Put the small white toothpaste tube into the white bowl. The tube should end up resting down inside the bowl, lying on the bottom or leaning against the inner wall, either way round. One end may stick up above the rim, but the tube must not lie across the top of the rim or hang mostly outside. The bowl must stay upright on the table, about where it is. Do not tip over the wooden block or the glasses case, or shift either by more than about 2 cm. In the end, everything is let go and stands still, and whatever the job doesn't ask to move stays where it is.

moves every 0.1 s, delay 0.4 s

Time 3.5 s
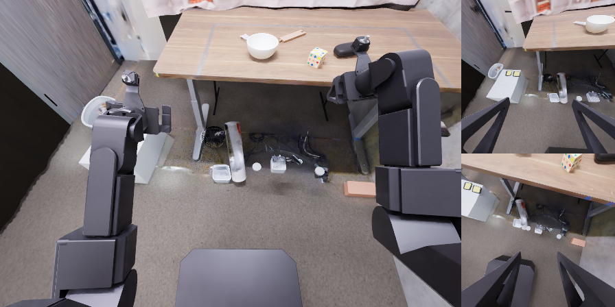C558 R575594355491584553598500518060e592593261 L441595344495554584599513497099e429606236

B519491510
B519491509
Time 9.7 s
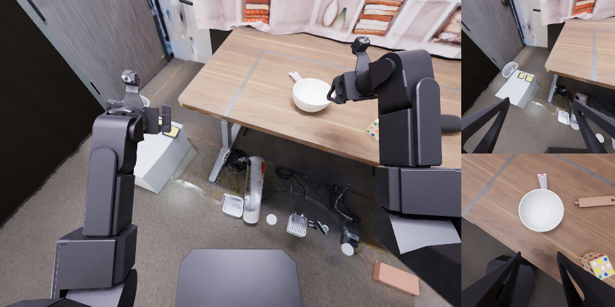C558 R575594355491584553598500518060e592593261 L441595345495554584599513498099e428606236

B519491510
B518491510
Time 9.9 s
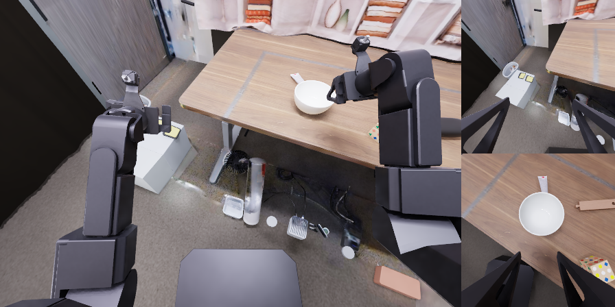C558 R575594355491584553598500518060e592593261 L441595345495554584599513498099e428606236

B518491509
B518491509
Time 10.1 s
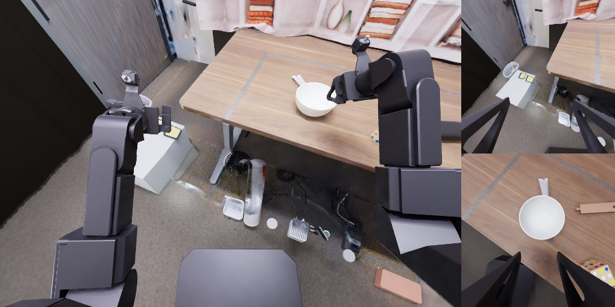C558 R575594355491584553598500518060e592593261 L441595345495554584599513498099e428606236

B518491509
B518491509
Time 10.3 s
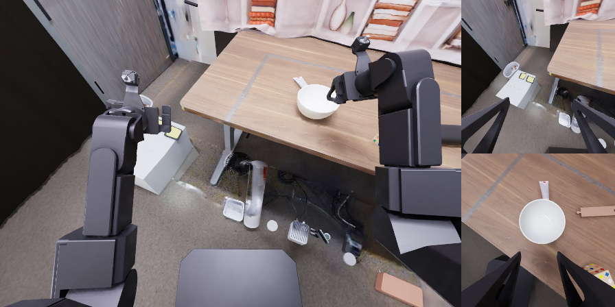C558 R575594355491584553598500518060e592593261 L441595345495554584599513498099e428606236

B518491509
B518491509
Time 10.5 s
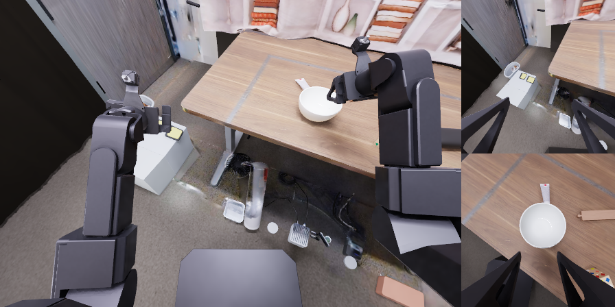C558 R575594355491584553598500518060e592593261 L441595345495554584599513498099e428606236

B518491510
B518491510
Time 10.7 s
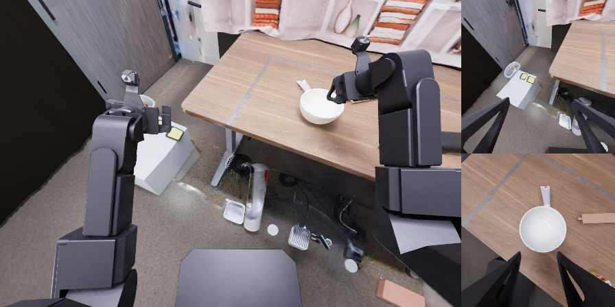C558 R575594355491584553598500518060e592593261 L441595345495554584599513498099e428606236

B518491509
B518491509
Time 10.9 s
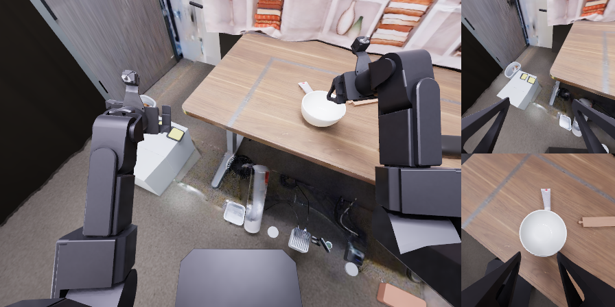C558 R575594355491584553598500518060e592593261 L441595345495554584599513498099e428606236

B518491509
B518491509
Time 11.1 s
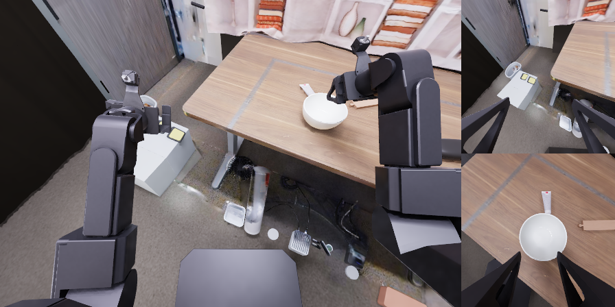C558 R575594355491584553598500518060e592593261 L441595345495554584599513498099e428606236

B519491509
B519492509
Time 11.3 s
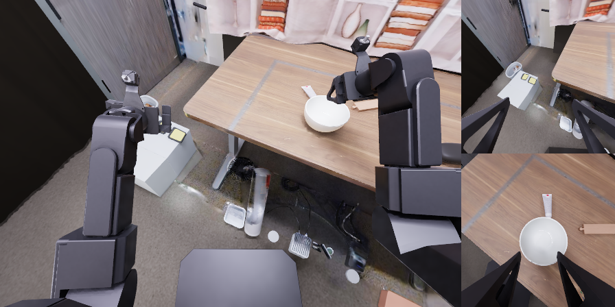C558 R575594355491584553598500518060e592593261 L441595345495554584599513498099e428606236

B514494507
B510496504
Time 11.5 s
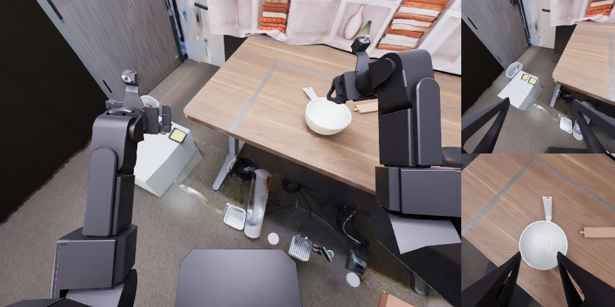C558 R575594355491584553598500518060e592593261 L441595345495554584599513498099e429606236

B505498502
hold
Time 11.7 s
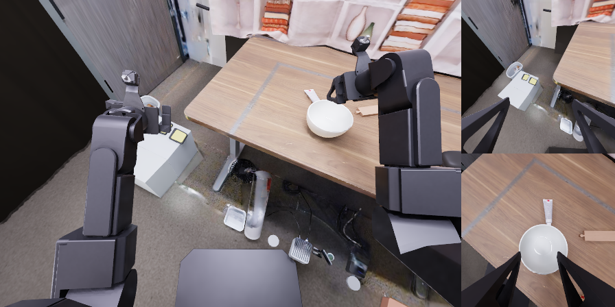C558 R575594355491584553598500518060e592593261 L441595345495554584599513498099e428606236

hold
hold
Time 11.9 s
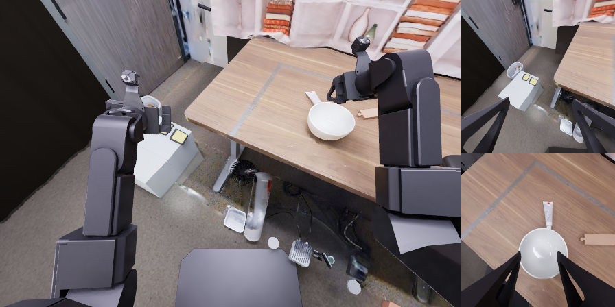C558 R575594355491584553598500518060e592593261 L441595345495554584599513498099e428606236

R502507513497499500500
R504514526494499499500
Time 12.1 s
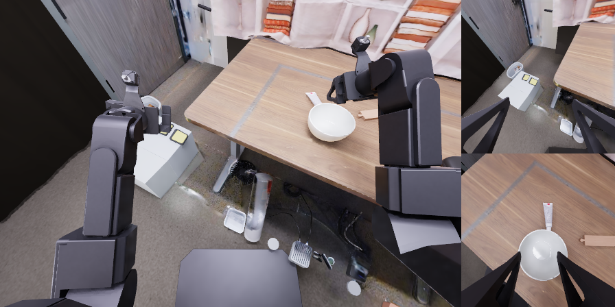C558 R575594355491584553598500518060e592593261 L441595345495554584599513498099e428606236

R505513528493500499500
R505514528492500499500e511476527
R505519529491500498500e512473529
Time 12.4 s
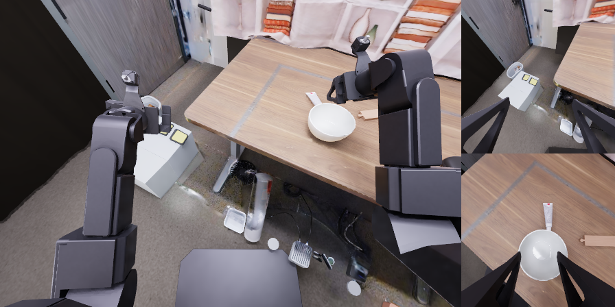C558 R575594355490585552598500518060e592593262 L441595345495554584599513498099e428606236

R512520529490500496500
R513520529491501497500
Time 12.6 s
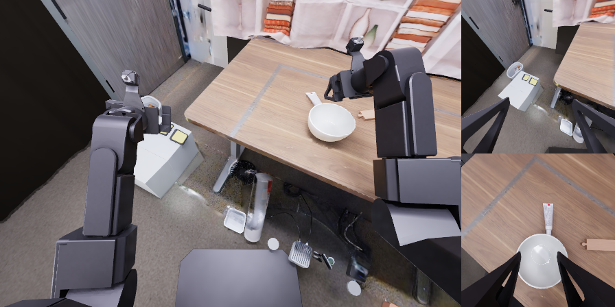C558 R575597360490587549598501519060e592591266 L441595345495554584599513498099e428606236

R510522526491501498500
R506521521492501498500
